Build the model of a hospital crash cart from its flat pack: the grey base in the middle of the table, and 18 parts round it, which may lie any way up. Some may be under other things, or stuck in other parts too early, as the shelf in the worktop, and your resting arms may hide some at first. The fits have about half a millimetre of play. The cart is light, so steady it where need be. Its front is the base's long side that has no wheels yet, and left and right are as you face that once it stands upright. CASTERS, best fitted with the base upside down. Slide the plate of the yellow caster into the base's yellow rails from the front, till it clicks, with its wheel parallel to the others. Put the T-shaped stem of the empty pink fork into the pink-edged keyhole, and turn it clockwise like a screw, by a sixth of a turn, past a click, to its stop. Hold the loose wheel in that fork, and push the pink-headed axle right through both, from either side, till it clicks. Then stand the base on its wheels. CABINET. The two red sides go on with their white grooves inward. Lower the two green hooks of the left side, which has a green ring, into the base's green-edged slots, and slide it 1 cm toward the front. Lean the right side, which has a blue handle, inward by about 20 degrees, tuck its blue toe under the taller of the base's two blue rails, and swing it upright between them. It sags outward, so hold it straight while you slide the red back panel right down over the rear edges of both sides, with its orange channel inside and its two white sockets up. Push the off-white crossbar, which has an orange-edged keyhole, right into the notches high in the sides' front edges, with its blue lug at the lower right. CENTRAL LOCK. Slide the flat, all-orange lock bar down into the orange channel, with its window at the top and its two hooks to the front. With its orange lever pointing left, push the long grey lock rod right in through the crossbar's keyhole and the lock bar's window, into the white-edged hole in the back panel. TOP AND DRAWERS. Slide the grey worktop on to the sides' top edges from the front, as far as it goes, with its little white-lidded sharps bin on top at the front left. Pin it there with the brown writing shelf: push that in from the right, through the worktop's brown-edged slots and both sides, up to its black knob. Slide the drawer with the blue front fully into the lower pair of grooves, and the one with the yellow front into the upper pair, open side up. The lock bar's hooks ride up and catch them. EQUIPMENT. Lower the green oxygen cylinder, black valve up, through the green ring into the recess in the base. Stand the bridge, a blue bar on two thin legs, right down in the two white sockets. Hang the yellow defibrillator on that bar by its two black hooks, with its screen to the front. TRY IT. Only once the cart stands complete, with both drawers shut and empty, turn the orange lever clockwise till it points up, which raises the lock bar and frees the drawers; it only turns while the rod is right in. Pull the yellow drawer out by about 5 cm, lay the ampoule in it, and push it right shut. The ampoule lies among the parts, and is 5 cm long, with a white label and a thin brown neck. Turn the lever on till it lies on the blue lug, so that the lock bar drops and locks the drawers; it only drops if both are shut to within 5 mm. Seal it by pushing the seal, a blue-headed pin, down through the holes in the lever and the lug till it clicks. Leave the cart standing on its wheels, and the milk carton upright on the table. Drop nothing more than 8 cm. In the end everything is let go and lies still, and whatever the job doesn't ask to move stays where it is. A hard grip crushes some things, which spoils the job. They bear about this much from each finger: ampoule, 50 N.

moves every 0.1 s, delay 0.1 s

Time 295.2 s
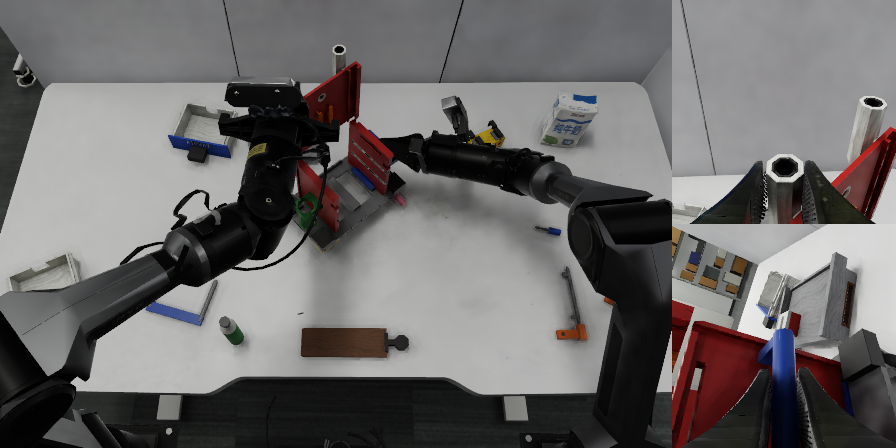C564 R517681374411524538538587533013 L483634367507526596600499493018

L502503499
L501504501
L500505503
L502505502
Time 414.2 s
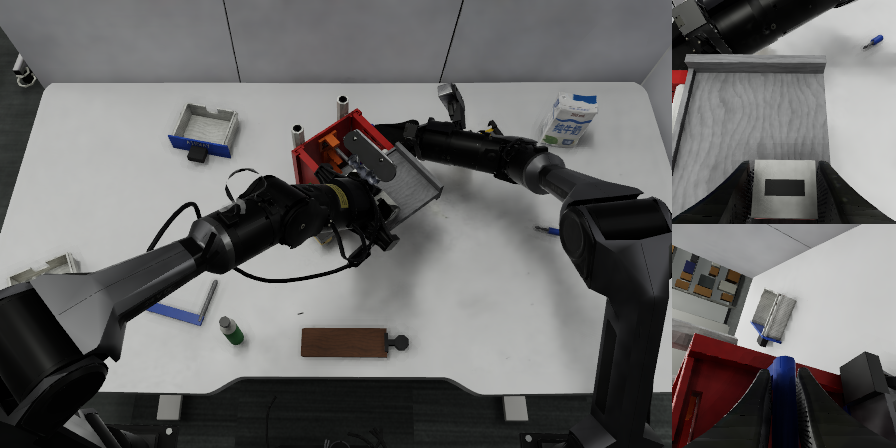C564 R516681381412525541539586531013 L516663338556572541562496421032

R497499492501496500490 L487500515502497500490
R497499492501496500490 L488500515502496500490
R497499491501496500490 L488500515503496500490
R497500491501496500490 L488500514503496501490
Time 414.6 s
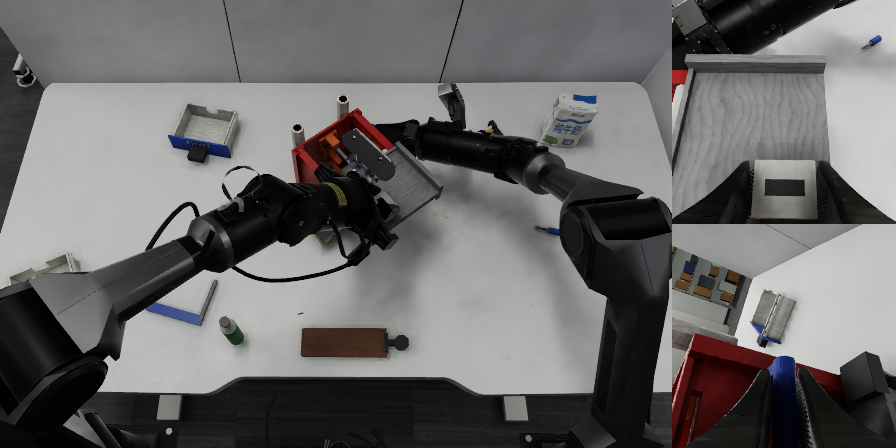C564 R516681381412525541540586531013 L516663339557572540561496421032

R497500492501496500490 L488500514503496501490
R497500491501496500490 L488500514502496500490
R497499491501496500490 L488500515502496500490
R497500491501496500490 L488500515502496500490
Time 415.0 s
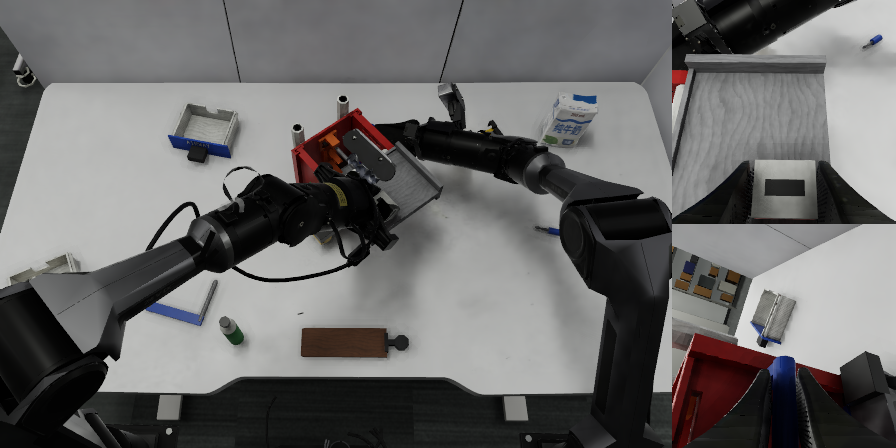C564 R516681381412525541540586531013 L516663339557572541561496421032

R497500491501496500490 L490499512502496500490
R497499491501496500490 L492499510502496500490
R497499491501496500490 L492499510502496500490
R497500491500496500490 L494499509502496500490
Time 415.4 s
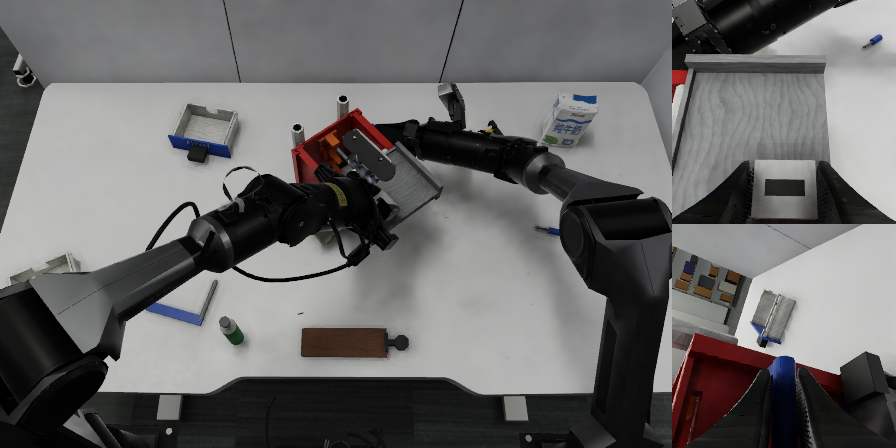C564 R516681381412525541540586531013 L516663339557572541561497421032

R497500491500496500490 L495499507502496499490
R497500492501496500490 L495498508501497499490
R497500492501496500490 L494498508501499499490
R497499492500496500490 L494498508
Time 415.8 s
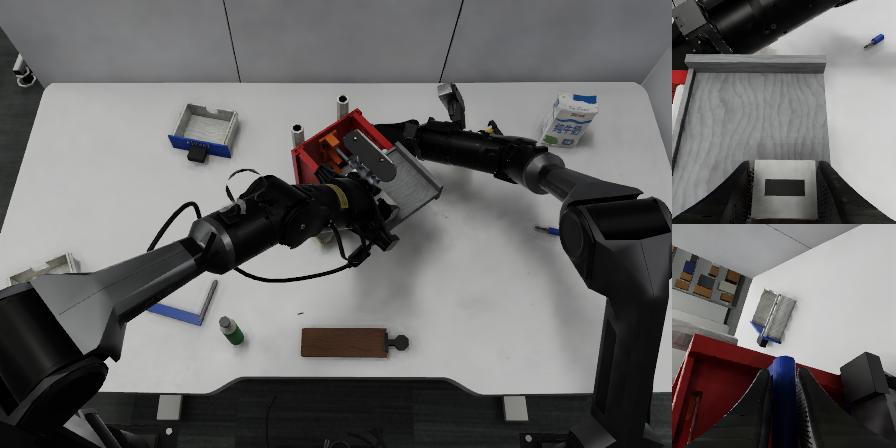C564 R516681381412525541540586531013 L516663338556572541562497421032

R497499492500496501490 L494498508
R497499492500496501490 L494498508
R497499491500496500490 L494498508
R497499491500496500490 L494498508
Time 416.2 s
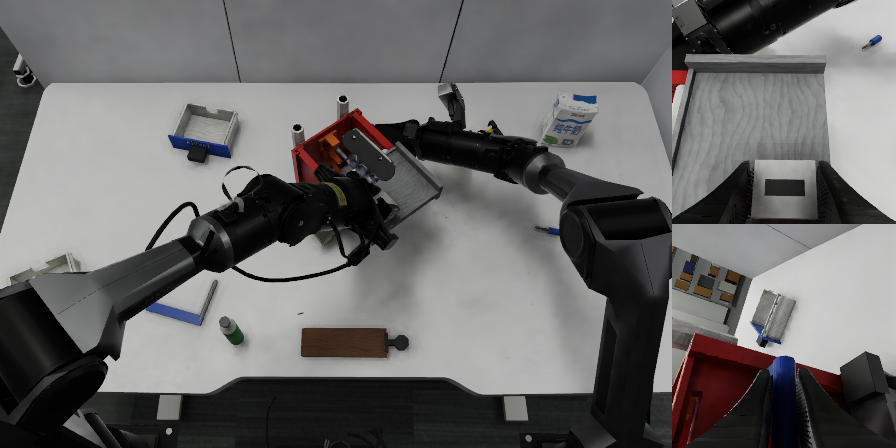C564 R516681381412525541540586531013 L516663339557572540561496421032

R497499492500496501490 L494498507
R497500491500496501490 L494498507
R497499491500496500490 L494498508
R496499491500496500490 L494498508
R497500491500496501490 L493498509
R497500491500496501490 L493498509
R497500491500496500490 L493499509
R496499491500496500490 L492499510
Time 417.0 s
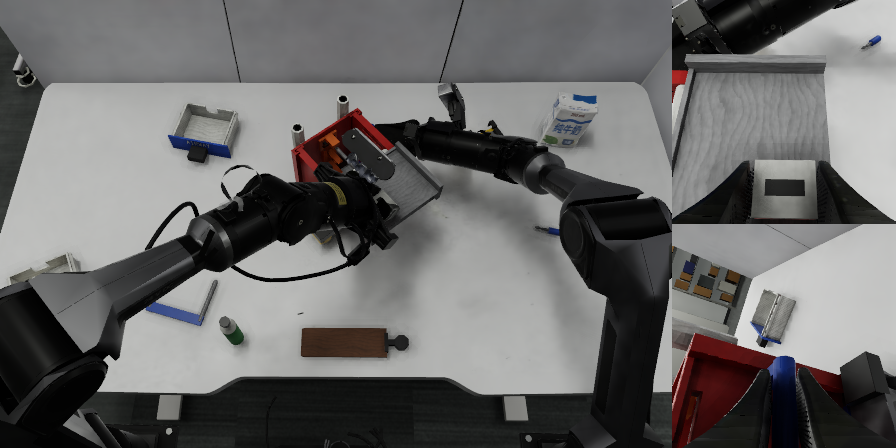C564 R516681381412525541540586531013 L516663339557572540561496421032

R497499491500496501490 L492498511
R497500491500496501490 L492498511
R497500491500496500490 L491499512
R497499491500496500490 L490499511503498500490
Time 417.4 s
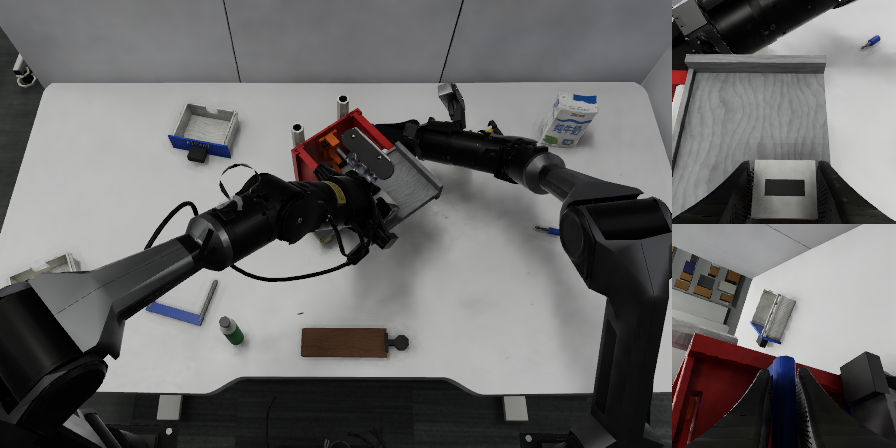C564 R516681381412525541540586531013 L516663339557572540561495421032

R497499491500496501490 L489500510503498500490
R497500491500496501490 L489499511503498500490
R496499491500496500490 L489497511503498501490
R496499491500496500490 L491496512503498501490
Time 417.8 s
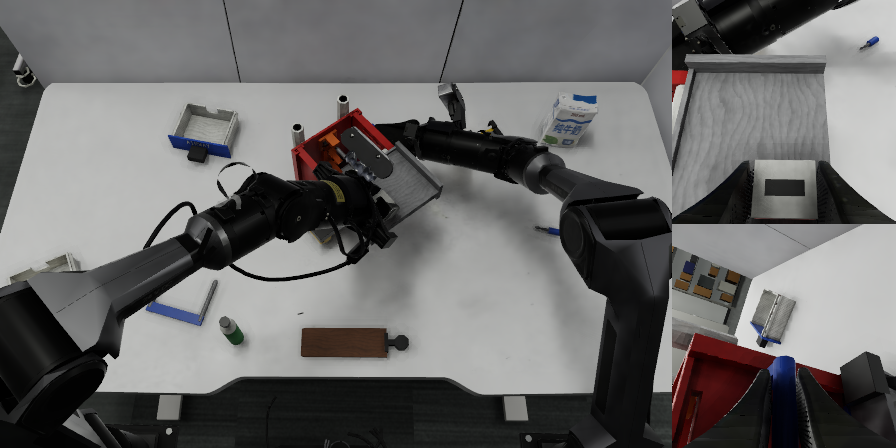C564 R516681381413525541540586531013 L516663339558571539561495421032

R496500491500496501490 L492496513503498501490
R497500491500496501490 L493497513503498501490
R496500491500496500490 L494499514504498501490
R497499491500496500490 L493501514504498501490
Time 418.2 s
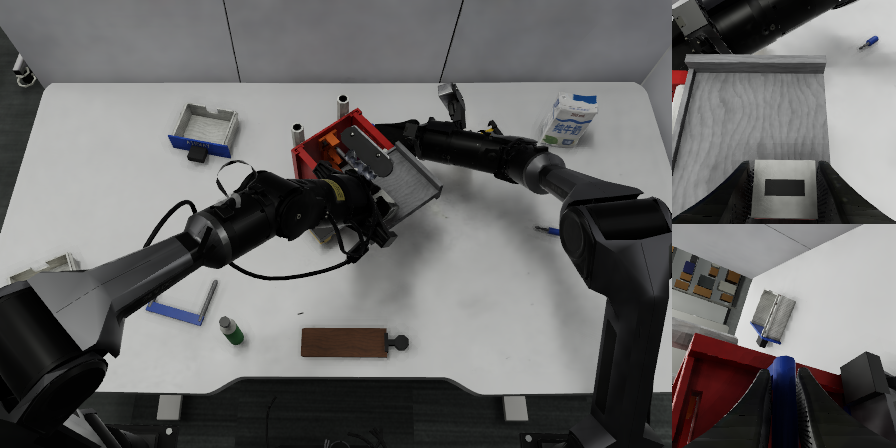C564 R516681381413525541540586531013 L516663339558572539561494421032

R497500491500496500490 L492502514504498500490
R496500491500496501490 L490502513504498500490
R496500491500496500490 L489501512504497500490
R496499491500496500490 L488501512504497501490
R496499491500496501490 L488501513504497501490
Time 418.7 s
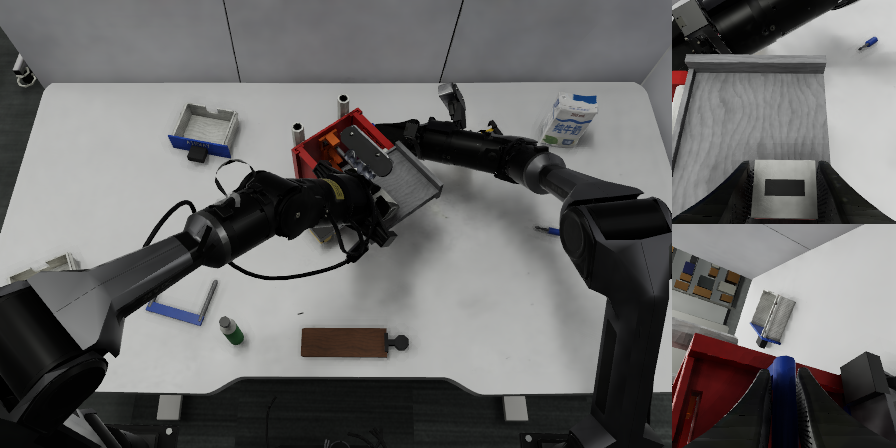C564 R516681381413525542540586531013 L516663339558572539560494420032

R496500491500496501490 L488501514504498501490
R496500491500496500490 L488500515504498501490
R496500491500496500490 L487500516503497501490
R496500491500496500490 L487500516503497501490
R496500490500496501490 L487500516504497501490
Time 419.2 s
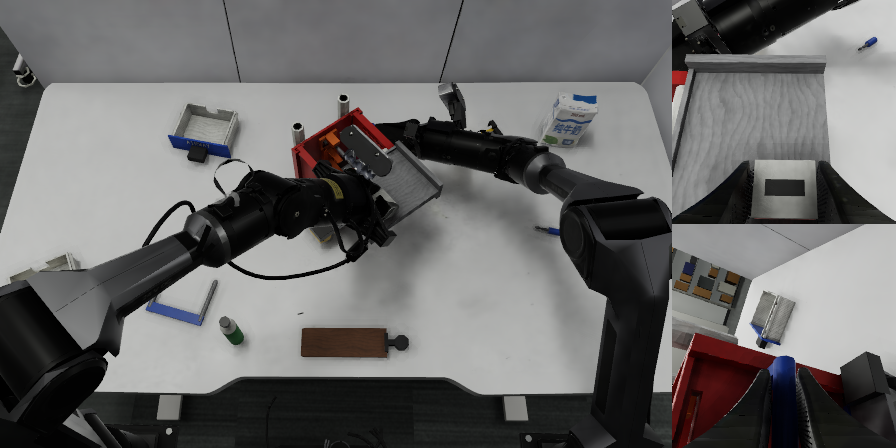C564 R516681381413525542540586531013 L516663339558571539560494420032

R496500490500496501490 L488500516503497501490
R496500490501495500490 L488500516503497501490
R496500490501495500490 L488500515503497501490
R496500490501495500490 L488500515503497501490
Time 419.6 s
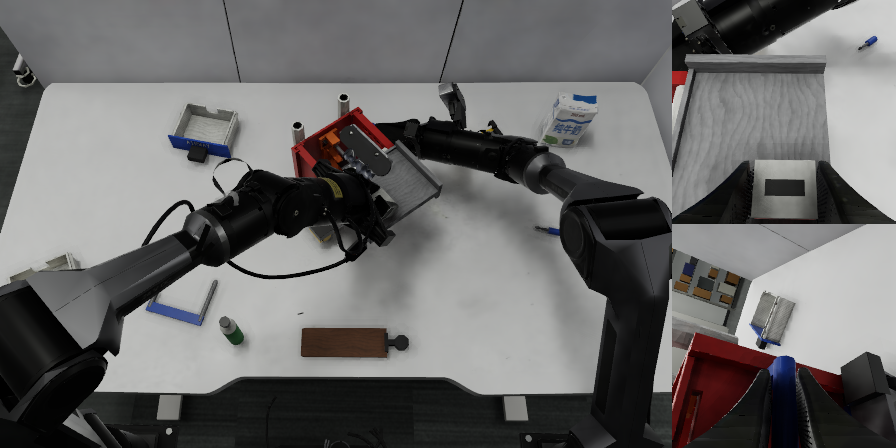C564 R516681381413525542540586531013 L516662339558571538560494420032

R496500490500495500490 L488500515503496501490
R496500490500495500490 L488500515503496501490
R496500490500495501490 L488500515503497501490
R496500490500495501490 L490500513503497501490
R496500490501495500490 L493500511503497501490
R496500490501495500490 L494500509503497501490
R496500490500495501490 L495501508503497501490
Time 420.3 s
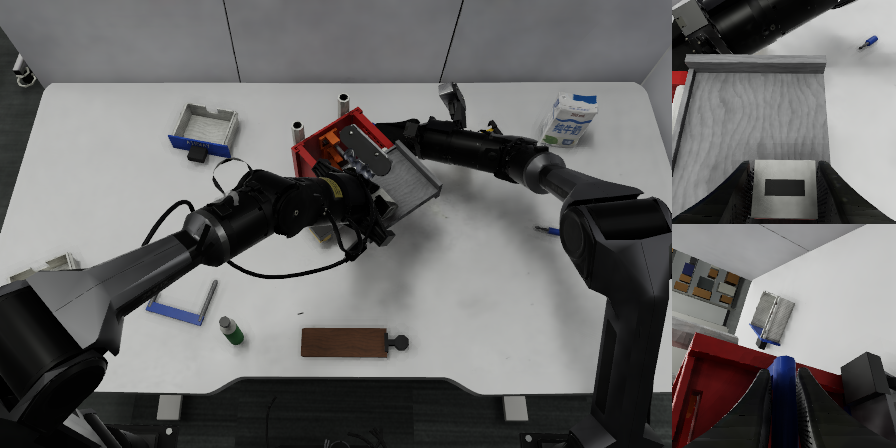C564 R516681381413525542540586531013 L516663339558572539560495420032

R496499490500495501490 L495500508502497500490
R496500490501495500490 L494499508502498499490
R496500490501495500490 L494499508
R496500490500495501490 L494499508
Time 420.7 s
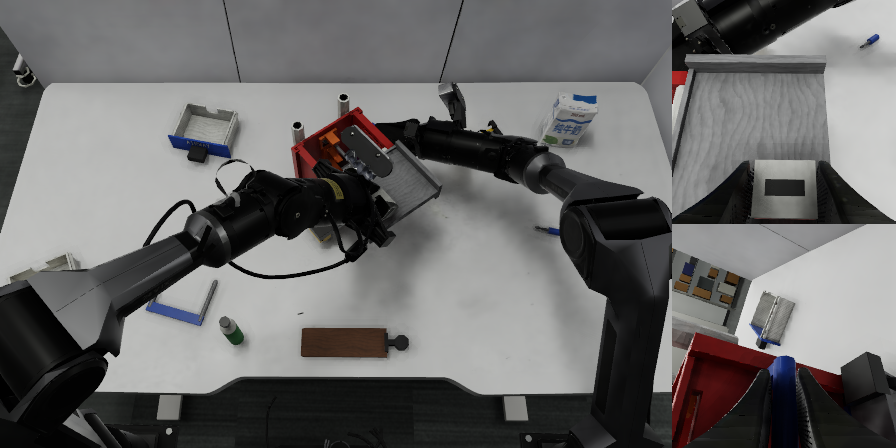C564 R516681381413525542540586531013 L516663339558572539560496420032

R496500490500495501490 L494499508
R496499490501495500490 L494500508
R496499490501495500490 L494500508
R496500490500495501490 L494499508
R496500490500495501490 L494500508
R496499490500495500490 L494500508
R496499490501495500490 L493500509
R496500490500495501490 L493500509
R496500490500495501490 L493500509
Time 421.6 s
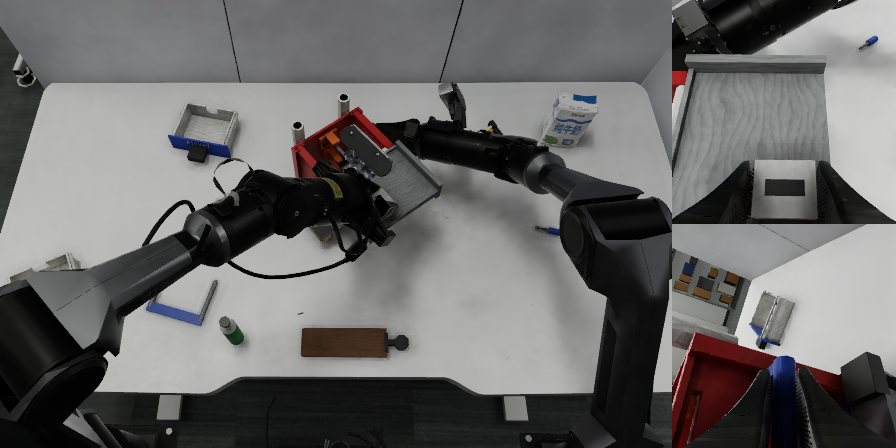C564 R516681381413525542540586531013 L516663339558571539560494420032

R496499490500495501490 L493500509
R496499490500495501490 L492500510502498500490
R496500490500495501490 L492500511503498500490
R496500490500495501490 L491500511503498501490
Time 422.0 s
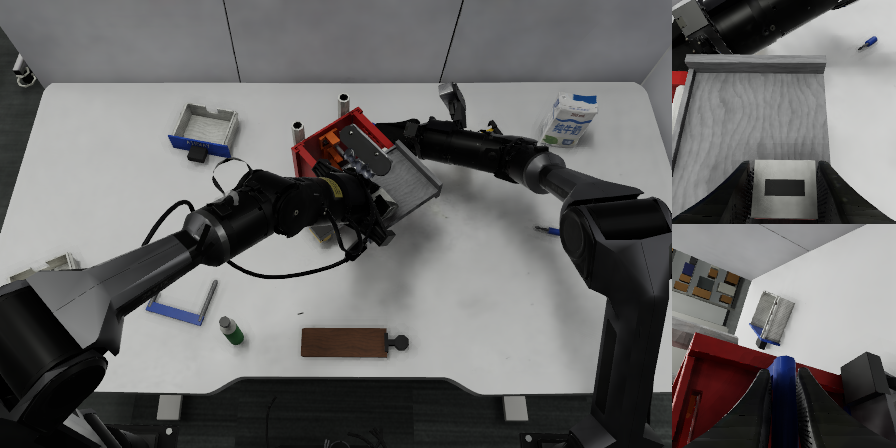C564 R516681381413525542540586531013 L516662339559571538560494420032

R495500490500495501490 L491500512503498501490
R495500490500495500490 L491498512503498501490
R496499490500495500490 L491496512503498501490
R496500490500495501490 L493497513503498501490
R496500490500495501490 L494498513503498500490
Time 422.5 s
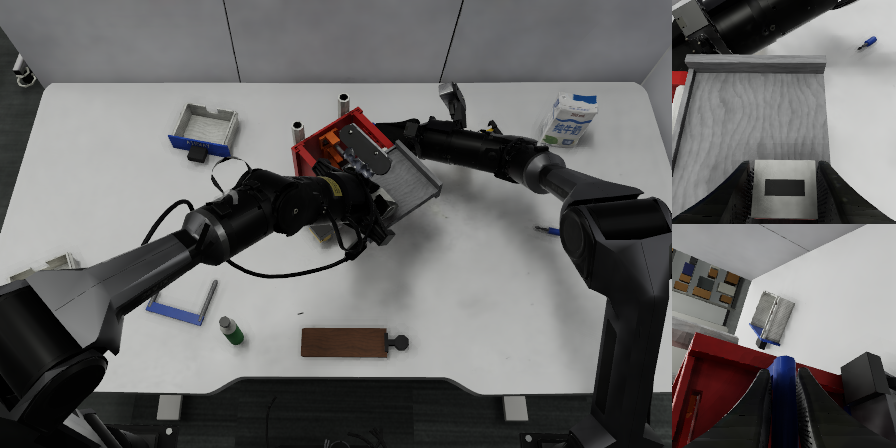C564 R516681381413525542540586531013 L516662339559572538559494420032

R496500490500495501490 L494500514504498500490
R495500490500495501490 L494502514504498500490
R495500489500495501490 L492503513504498501490
R495500489500495500490 L491504513504497501490
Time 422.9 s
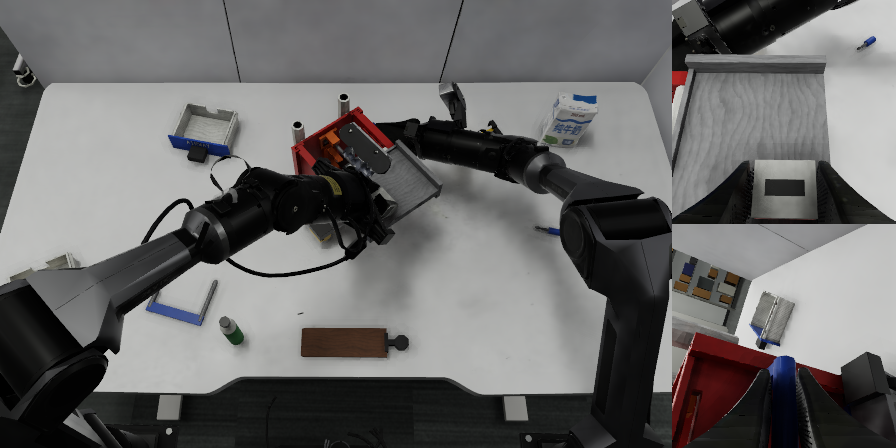C564 R516681381413525542540586531013 L516662339559572538559493420032

R495500489500495500490 L489503512504497501490
R495500490500495501490 L488503511504497501490
R496500490500495501490 L488501511504497501490
R495500489500495501490 L488499511504497501490
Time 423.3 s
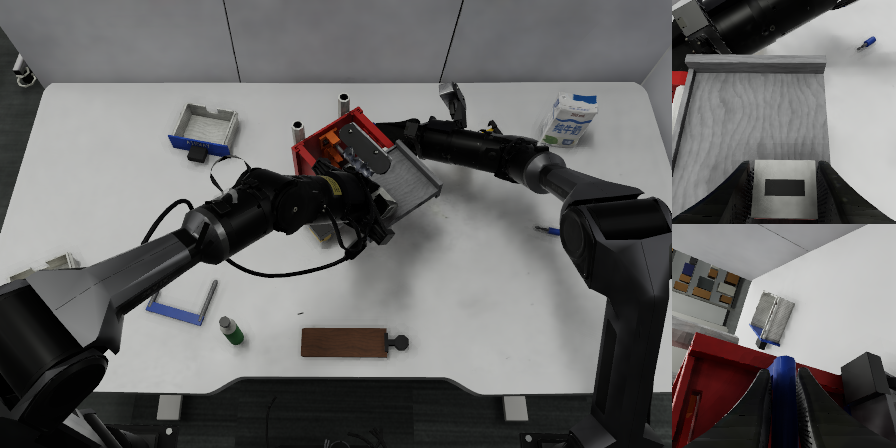C564 R516681381413525542540586531013 L516662339559571538559494420032

R495500489500495501490 L489498511503497501490
R495500489500495500490 L490497512503498501490
R495500489500495500490 L489497513503498501490
R495500490500495501490 L488498514503498501490
R496500490500495501490 L488499515503497501490
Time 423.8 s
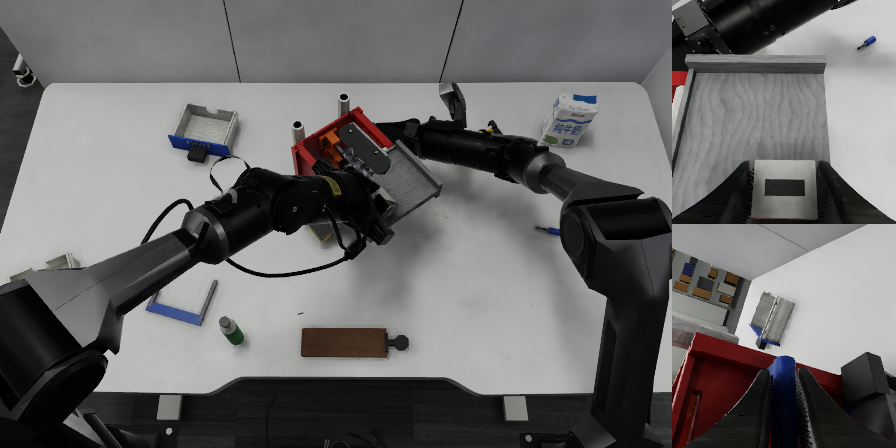C564 R516681381413525542540586531013 L515662339559572538559494420032

R495500489500495501490 L488500515504497501490
R496500489500495501490 L488501516504497501490
R496500489500495500490 L487501517504497501490
R495500489500495500490 L487501517504497501490
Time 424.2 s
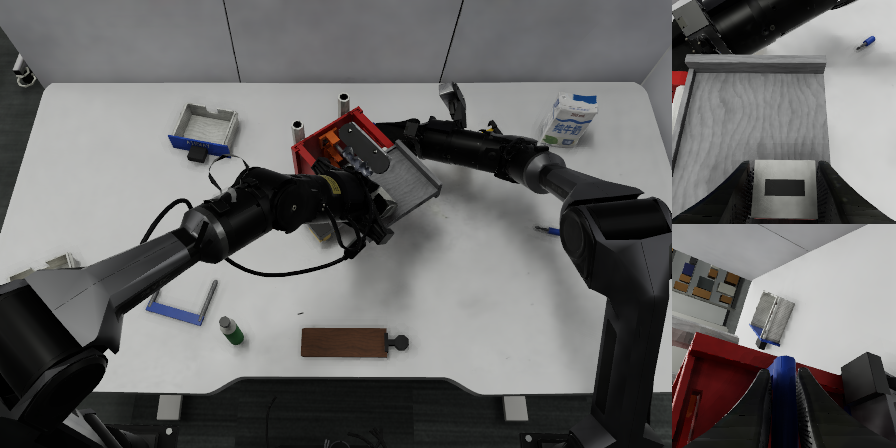C564 R516681381413525542540586531013 L515662339559572537559493419032

R495500489500495501490 L488501516504497501490
R495500489500495501490 L488501516504497501490
R496500489500495501490 L488501516504497501490
R495500489500495501490 L488501516504497501490
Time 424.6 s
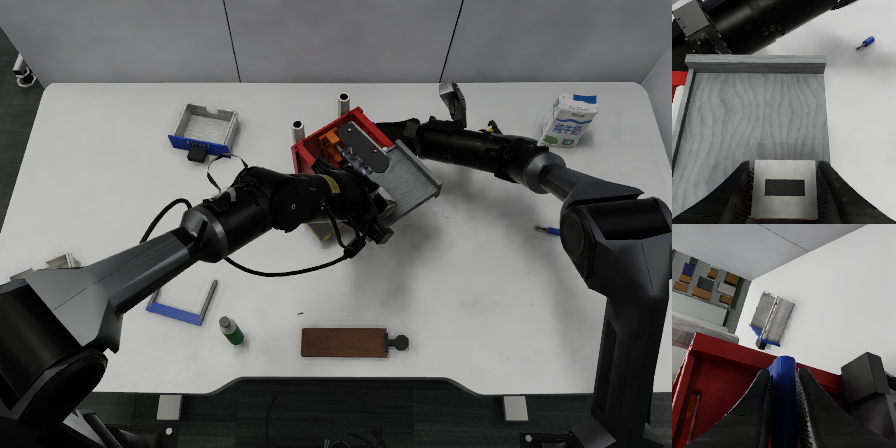C564 R516681381413525542540586531013 L515662339559571537559493419032

R495500489500495500490 L488501516504497501490
R496500489500495501490 L488501516504497501490
R495500489500495501490 L488501516504497501490
R495500489500495501490 L490501514504497501490
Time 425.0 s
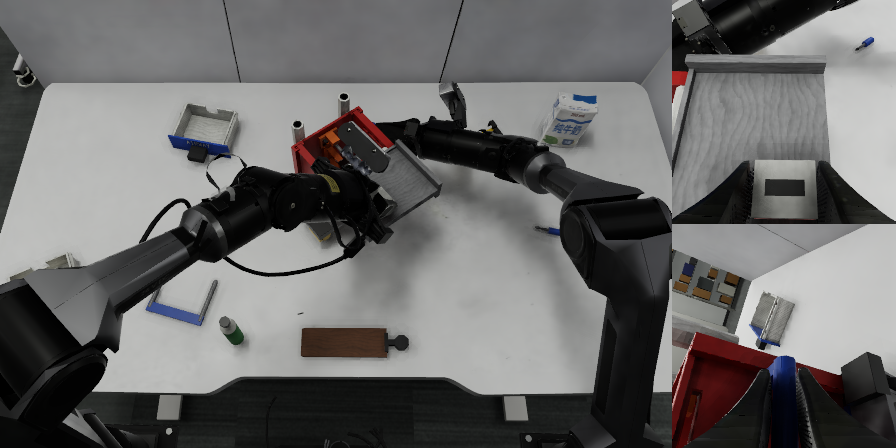C564 R516681381413525542540586531013 L515662340560571537559493419032

R495500489500495501490 L492502512504497501490
R495500489500495500490 L492501512504497501490
R495500489500495501490 L494501511504497501490
R495500489500495501490 L495501509504497501490
R495500489500495500490 L495500508503498500490
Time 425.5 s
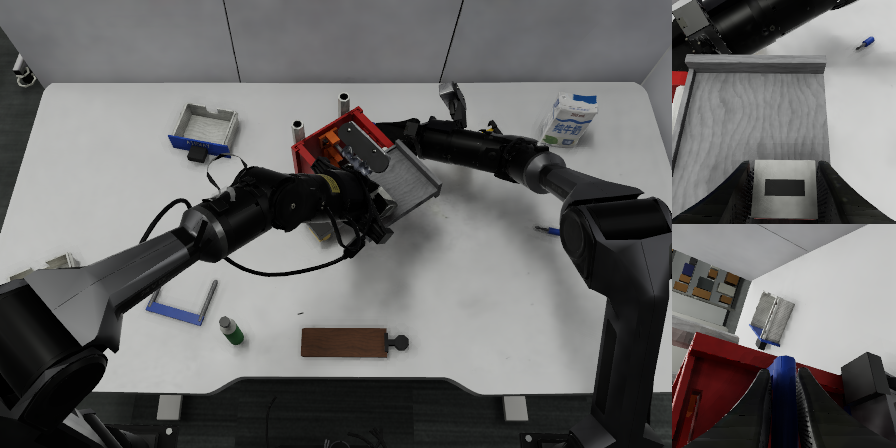C564 R516681381413525542540586531013 L515662340559571537559493419032

R495500489500495500490 L494499508502498499490
R495500489500495501490 L494499508
R495500489500495501490 L494499508
R495500489500495501490 L494500508
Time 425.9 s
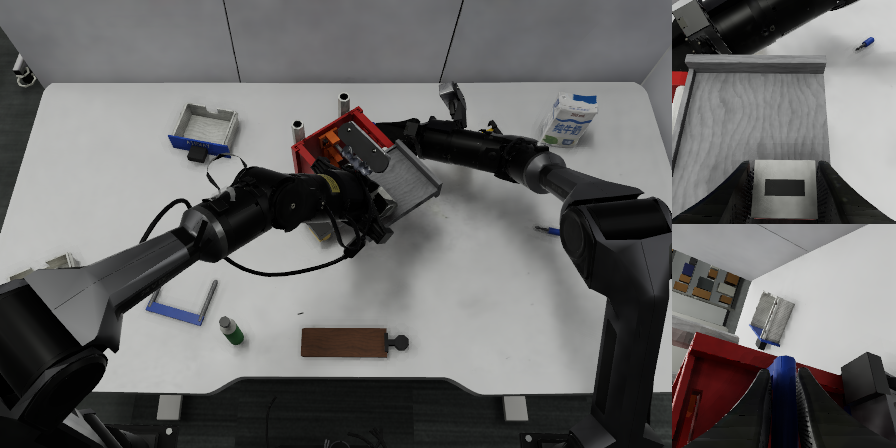C564 R516681381413525542540586531013 L515662340560571537559493419032

R495500489500495501490 L494500508
R495500489500495501490 L494500508
R495500489500495500490 L494500508
R495500489500495500490 L494500508
R495500489500495501490 L494500508
R495500489500495501490 L493500509
R495500489500495501490 L493501510
R495500489500495501490 L492501510
R495500489500495500490 L492501511
R495500489500495501490 L491501512502498501490
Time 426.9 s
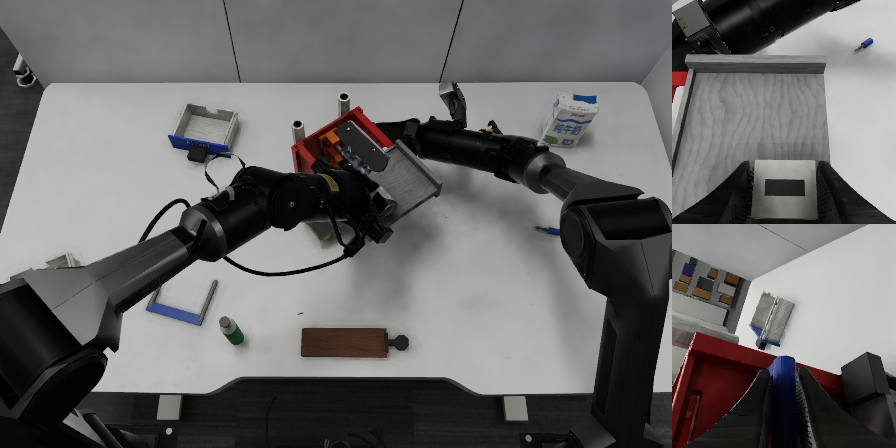C564 R516681381413525542540586531013 L515662340560571537559492419032

R495500489500495501490 L491501512503498501490
R495500489500495500490 L493502513503498501490
R495500489500495501490 L494503514503498501490
R495500489500495501490 L493503513503498501490
R495500489500495501490 L491504513503498501490
